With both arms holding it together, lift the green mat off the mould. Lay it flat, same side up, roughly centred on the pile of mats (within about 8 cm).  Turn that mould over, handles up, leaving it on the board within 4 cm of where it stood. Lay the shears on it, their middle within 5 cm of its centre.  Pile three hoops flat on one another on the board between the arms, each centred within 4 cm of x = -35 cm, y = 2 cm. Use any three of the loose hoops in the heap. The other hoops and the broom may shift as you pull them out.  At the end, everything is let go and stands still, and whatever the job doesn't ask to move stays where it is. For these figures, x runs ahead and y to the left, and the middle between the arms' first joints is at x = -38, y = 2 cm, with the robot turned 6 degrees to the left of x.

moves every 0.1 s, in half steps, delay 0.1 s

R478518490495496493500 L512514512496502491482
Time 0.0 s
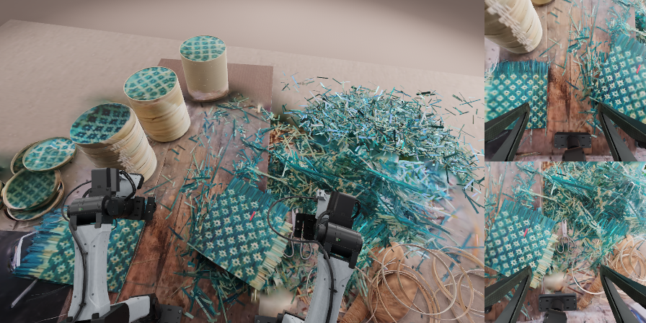C556 R555685320504589545599501489098 L417691336506590544600498492098

R456534482489494486500 L527528523493502483482
R436548473484492481500 L539542535489504474490
R439544467488494478487 L544546540488502470486
R451542465493498473487 L546542540489502465486
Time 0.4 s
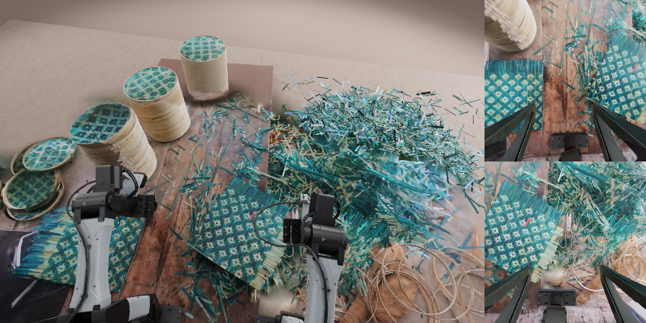C556 R546692317505592538600496498095 L419695338512591540599491491078

R458542463495502472493 L548536538491502465492
R461542465498500470490 L548534538491500463489
R461542467502500467490 L550536537491500463489
R470536469504500469495 L547534534491500465494
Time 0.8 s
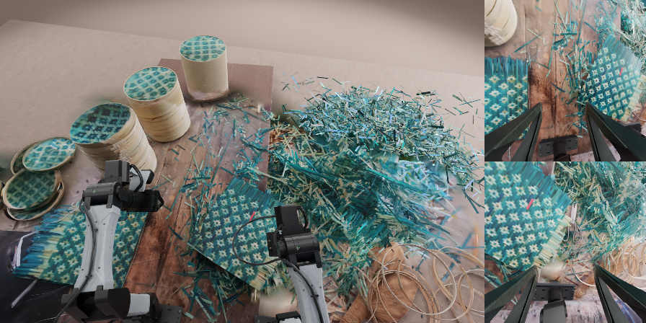C556 R535700311514593533598483508079 L425702344525591534597476492060

R470536471510498468490 L551536535491500461491
R472536471516496464490 L554538539488500458491
R481526477515498471495 L545528532491500463495
R484522481521496472492 L549532535489500461495
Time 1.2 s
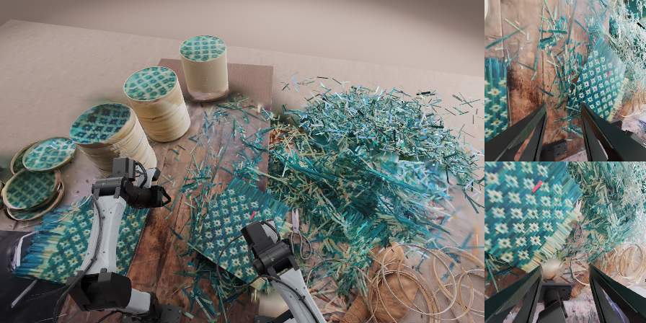C556 R526709305524591535593468519067 L431708349539587529592461494049

R481522483525494471492 L556534536488500458495
R471530477528484466487 L563542543485498452500
R468528480531482468491 L565548545482498448500
R471524485535482469488 L568546546484498446500
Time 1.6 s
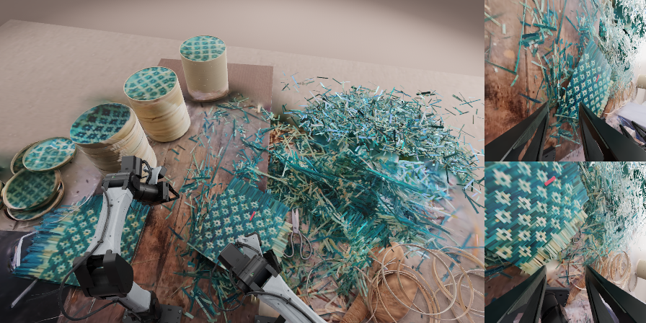C556 R519715300532584544584453528053 L438715354554581524583445498044

R470522489537480471492 L568542548486498446500
R468520490538478474495 L571542550486498446500
R468516490538476476500 L571542552486498446500
R481504497532486484500 L554524537490498457500
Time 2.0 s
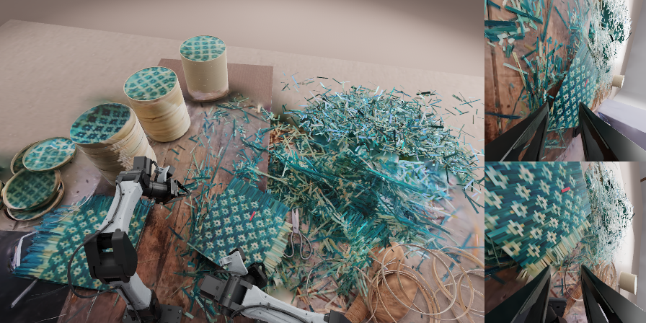C556 R511722296534573559571439534043 L447724362570569518569428505044

R481504497530484484500 L554524537490498457500
R477506496532480484500 L556524538490498457500
R480506494528480485500 L547522534491500463500
R480510492527480483500 L553536533487500462500
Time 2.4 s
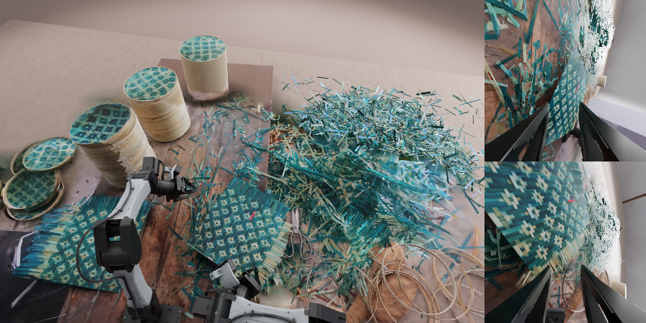C556 R506726293532564570562430535043 L455729368581556517556417509044

R478508492528478485500 L554536539486500458500
R478508494525478483500 L549530535489500461500
R478514490527476481500 L554536537489500461500
R475518488528474478500 L556534540488500459500
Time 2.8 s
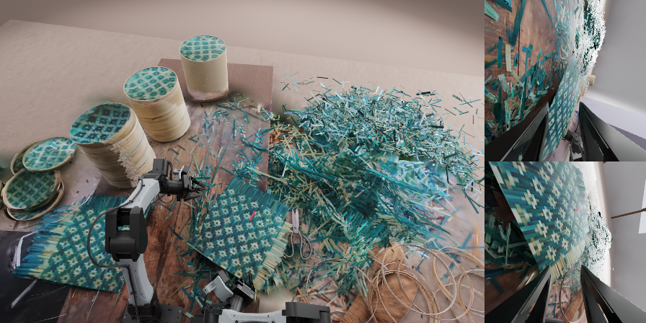C556 R502730290529555578551422536043 L462736373588545514543411515044

R482512491525478481500 L545520532492500467500
R482520493525478479500 L545526532492500467500
R482524491524476477500 L545526532492500467500
R486538490525474469500 L549532533492502467500
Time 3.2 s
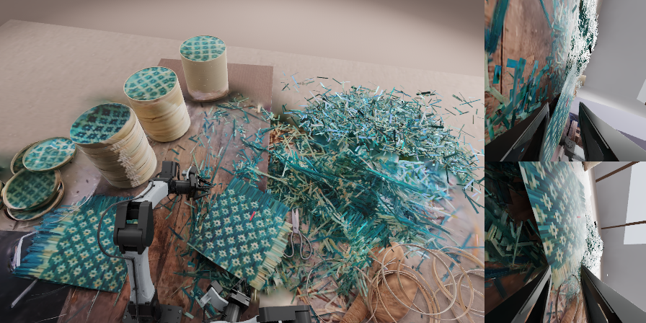C556 R499736287525546585539414535043 L469742379593533514530407519044

R491542494524476467500 L551538531490502469500
R499538504521482470500 L548532519493504473500
R502536510517486472500 L545520512496504476500
R511520524513490483500 L543506500501504482500
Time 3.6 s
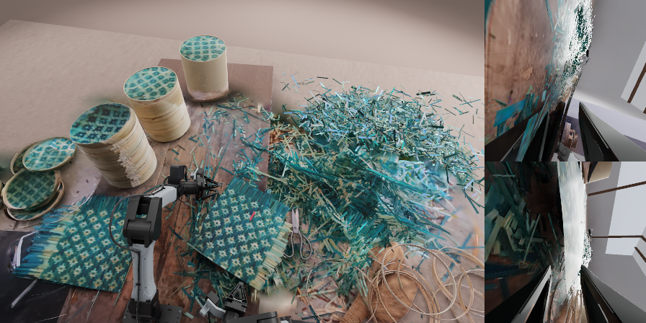C556 R498746285524535591520407531043 L477749383596523514519405524044

R517504535512490490500 L542498488501504485500
R514490532511492492500 L530496486502504489500
R510486533511492494500 L528498485502502491500
R504482532509490496500 L522498488503502493500
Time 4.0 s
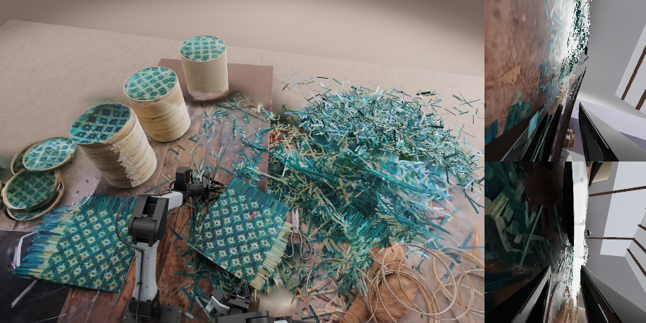C556 R501750289525531592515405528043 L483749382598518513515404524044

R510482531509490494500 L522500486501502494500
R507480525509492494500 L515498493
R502482520509490492500 L513498495
R502484520509492492500 L513502493
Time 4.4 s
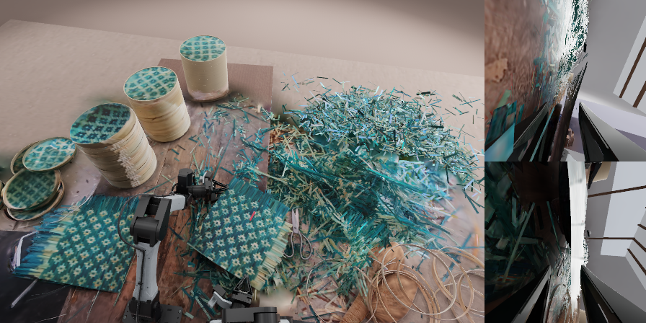C556 R503750293524531592516405527043 L486749380598516512512404524044

R508482521509492492500 L515504491
R508482521509494492500 L515504491502498498500
R508482521509492492500 L515502493
R505482517509494492500 L511502496
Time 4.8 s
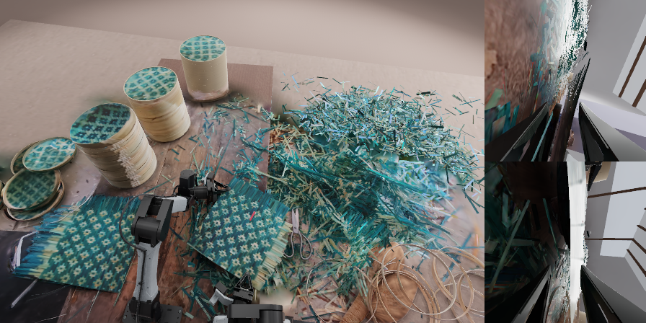C556 R504750295523530592516405527043 L488750378598515512512404525044

R503482514509494492500 L508500499
R498482509509494492500
R499482506509494492500
R503482506509494492500
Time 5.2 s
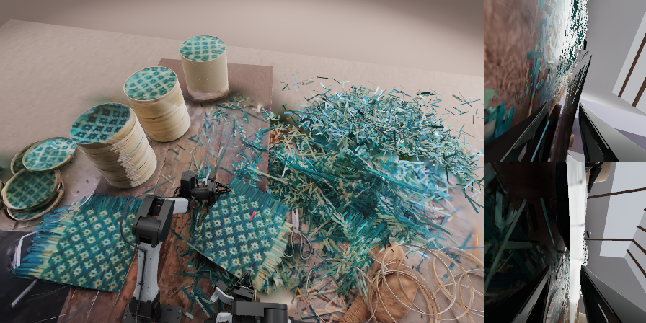C556 R504750296523530593515405527043 L489749378598514512511404524044

R503482506509494492500
R505484505507496495500
R503488504506498497500
R502492502
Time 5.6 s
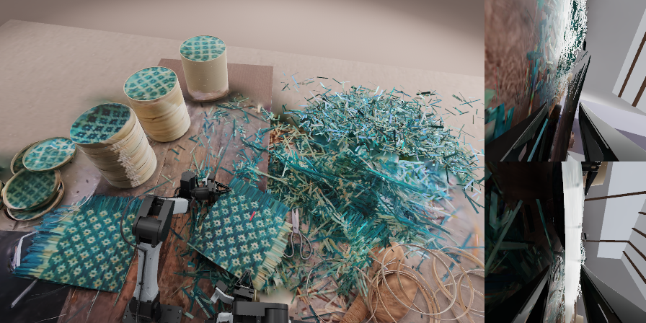C556 R504749297521527594513404525043 L489749378598514513511403523044

R504496501
hold
hold
hold
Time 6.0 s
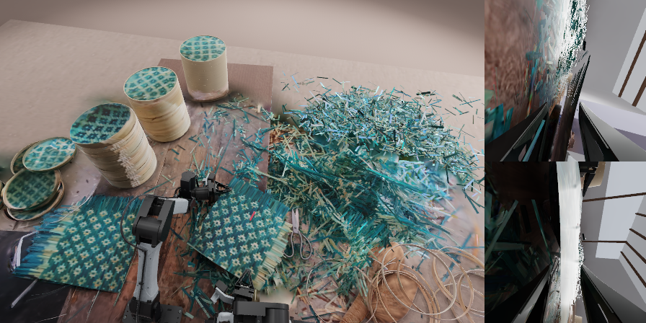C556 R504748297521525594512404523043 L489749378598514513511403523044

hold
R502500500498500500478 L498502500500500500477
R500498500498500500478 L500502500500500500477
R500490500498500500476 L498504500500500500475
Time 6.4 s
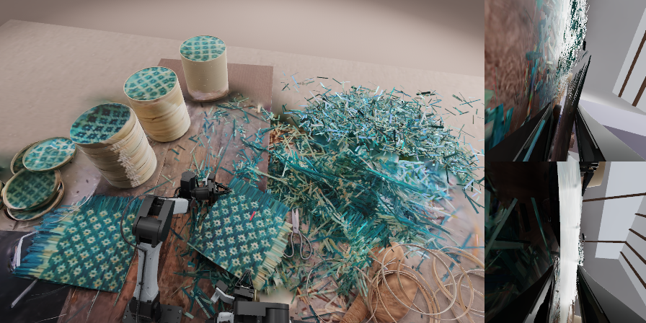C556 R505747297521525594512403523027 L489749378598514513511403523027

R498484500500500500487 L498506498500500500486
R500470500498500498486 L498508498498500500485
R502470498493502497491 L499520492486500501491
R502466498487504496494 L498520488482502499494
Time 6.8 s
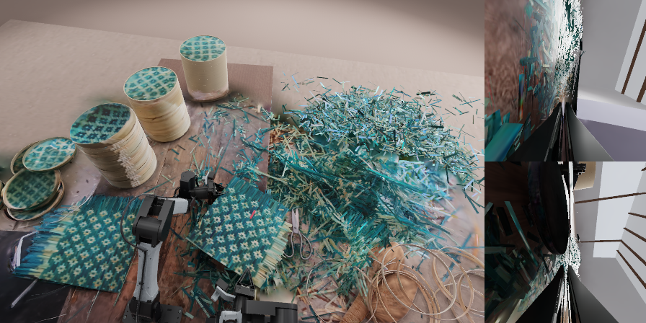C556 R505741299520520596513402517006 L489749379598513514511402516007

R499470496485504497500 L500514490484502499495
R499470496485504497500 L498514490484502499500
R499478496487504498500 L499512492488502500496
R497476496491502498496 L499496494492502500496
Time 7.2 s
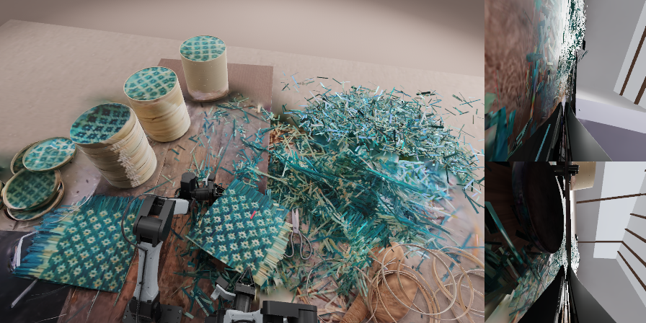C556 R505735298520523595512403521005 L490750378598513513511403520005

R496470499494502499496 L499482494494502499496
R496464499 L497472496
R496460499 L497462496
R496468501 L496460499
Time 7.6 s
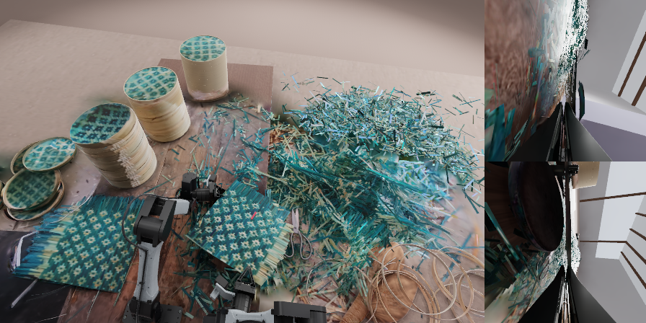C556 R505732298521527594512404525005 L490750377598514512511404524005

R496476503 L494462501
R496484503 L494470501
R496488503 L494474501
R496488503 L494474501
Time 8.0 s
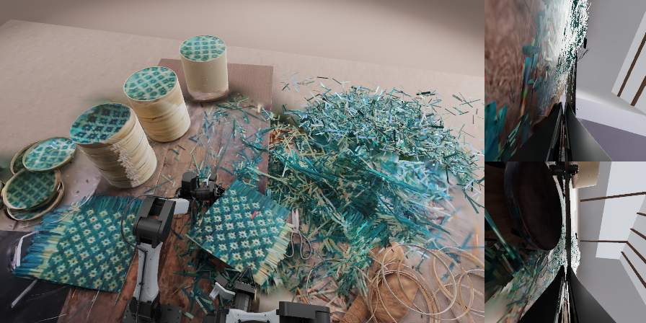C556 R505730298521528594512404525005 L490749377598514511511404525005

R496488501 L492474501
R496488501 L494474501
R496492501 L494480501
L496490499
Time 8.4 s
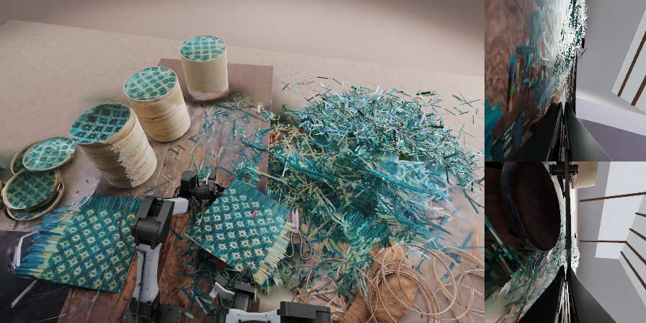C556 R505728298521526594512404524005 L490746377598514512511403524006

hold
hold
hold
hold
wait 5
